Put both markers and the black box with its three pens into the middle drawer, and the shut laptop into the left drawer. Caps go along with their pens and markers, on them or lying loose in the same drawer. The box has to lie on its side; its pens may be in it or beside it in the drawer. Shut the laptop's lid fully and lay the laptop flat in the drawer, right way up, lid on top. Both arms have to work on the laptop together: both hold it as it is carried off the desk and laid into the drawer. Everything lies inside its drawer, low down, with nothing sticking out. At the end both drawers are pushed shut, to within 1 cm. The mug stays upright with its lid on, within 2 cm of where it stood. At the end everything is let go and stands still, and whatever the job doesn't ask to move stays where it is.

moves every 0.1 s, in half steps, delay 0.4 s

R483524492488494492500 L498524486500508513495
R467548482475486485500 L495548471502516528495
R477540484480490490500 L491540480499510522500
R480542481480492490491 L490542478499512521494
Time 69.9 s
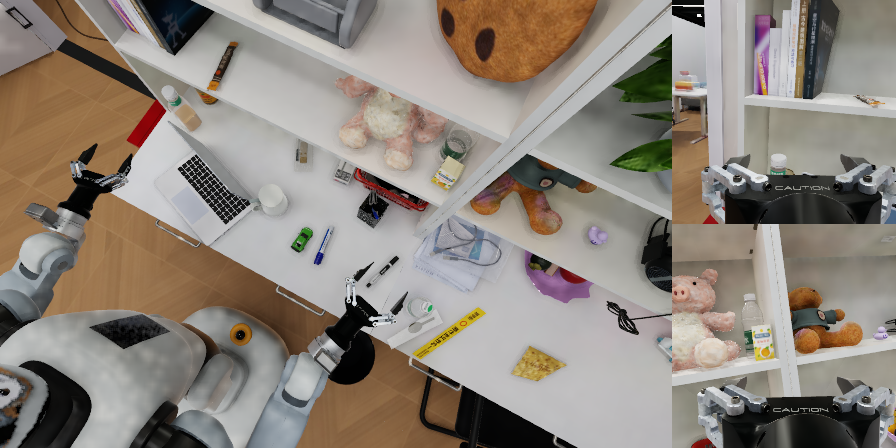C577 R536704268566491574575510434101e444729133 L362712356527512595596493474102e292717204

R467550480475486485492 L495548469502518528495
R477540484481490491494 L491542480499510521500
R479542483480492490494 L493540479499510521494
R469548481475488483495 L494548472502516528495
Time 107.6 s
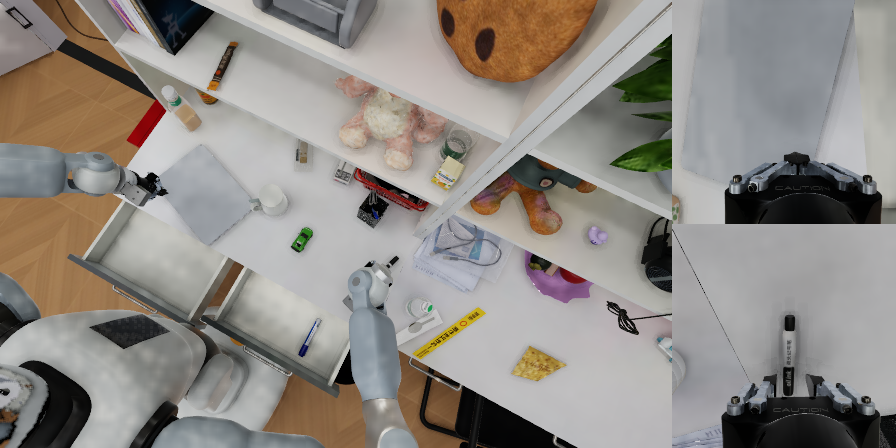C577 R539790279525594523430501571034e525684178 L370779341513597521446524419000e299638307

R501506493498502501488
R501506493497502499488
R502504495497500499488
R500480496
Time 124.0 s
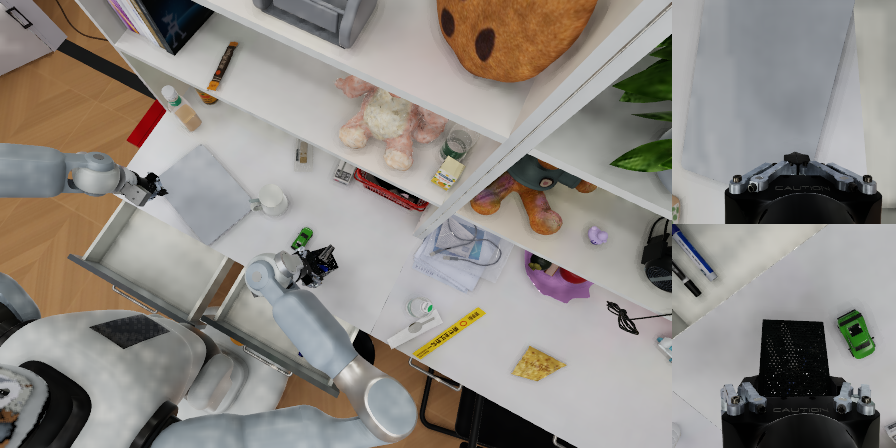C577 R487767280531594516453500588072e525684200 L370779341513597521446524419000e299638307

R451514448494516516490e506482493
R453514447493514514490
R472510469497508508490
R468514464498508510490
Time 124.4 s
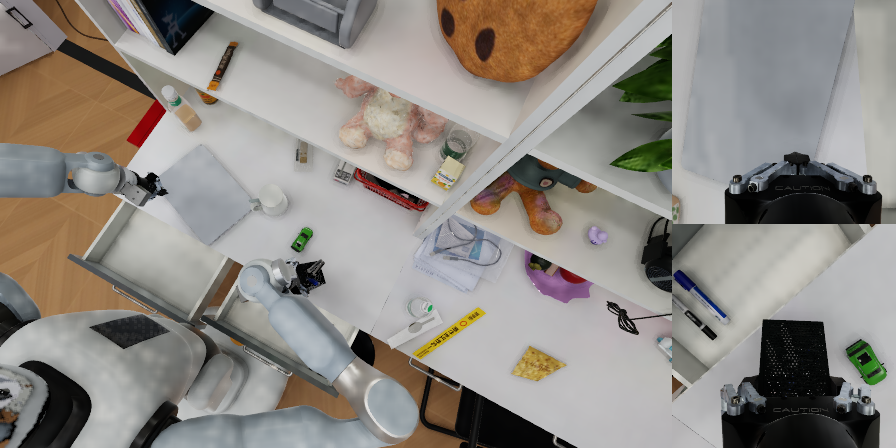C577 R477768270521597508464500593072e526682200 L370779341513597521446524419000e299638307

R457518456498512514490e503494483
R448522445494514516490e502494481
R472512464497508508490
R471518465498510510490
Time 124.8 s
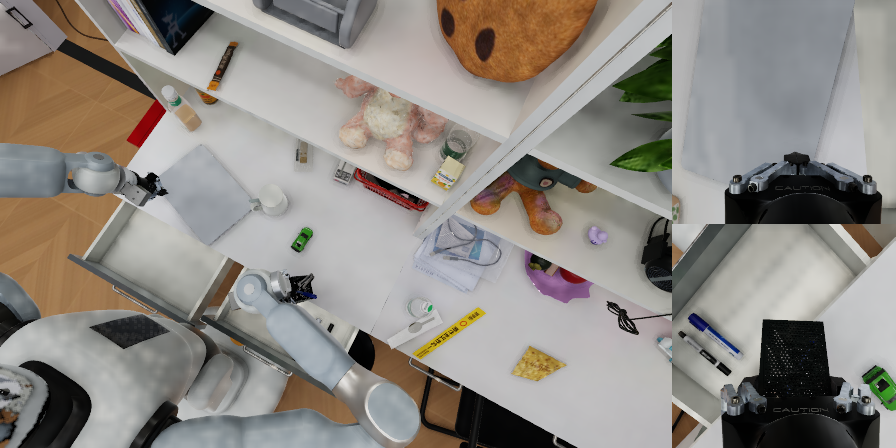C577 R469771262513599504472500596072e526681198 L370779341513597521446524419000e299638307

R460528457496514515490
R451532448495516518490
R465546463497518517490
R473564471499520521490
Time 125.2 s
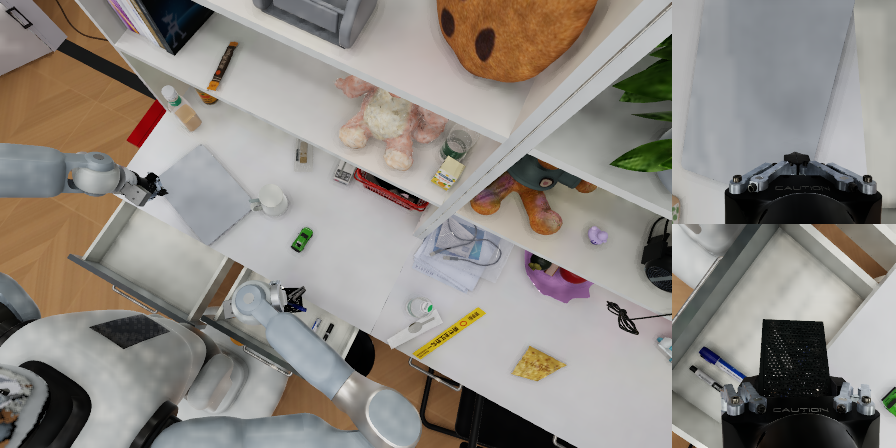C577 R461774254505600502481499598072e526681194 L370779341513597521446524419000e299638307

R486564480499518516490
R496566482498518514490
R496570491499518516490
R504568489497516512490
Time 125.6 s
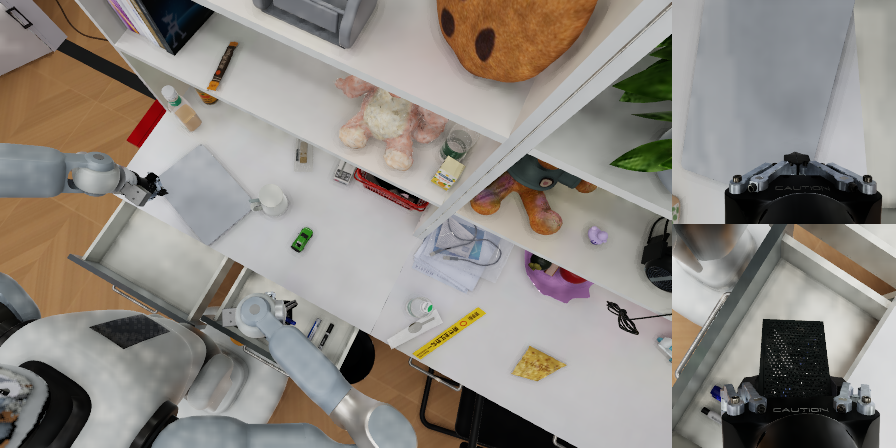C577 R453781247492600501492499600072e524688185 L370779341513597521446524419000e299638307

R503568492499516512490
R501572493500518513490e483528468
R504570489499518512490e482528471
R504546494500518513490
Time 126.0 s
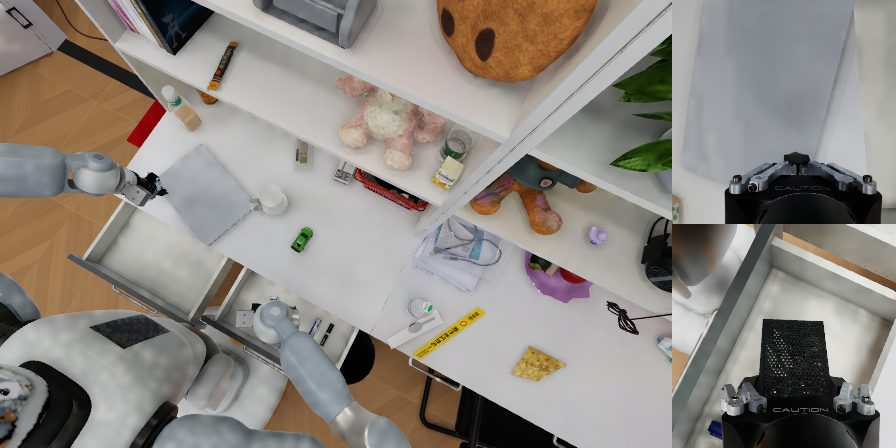C577 R451794245481598502504499600072e522692177 L370779341513597521446524419000e299638307

R501526497502516514490
R506518499502516514490
R503518496502516514490
R506518499503518512490
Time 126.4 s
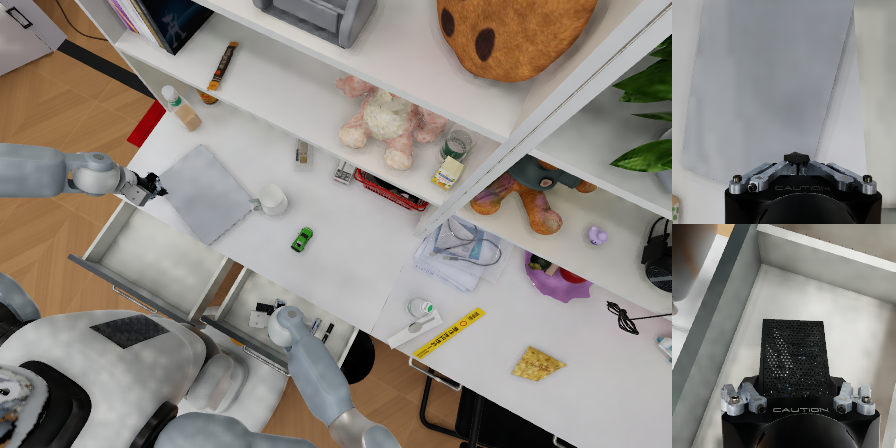C577 R450806244472596505516499599072e520696171 L370779341513597521446524419000e299638307

R503516496504518514490
R503514496504516514490
R505514496504516514490
R504516498507510519490
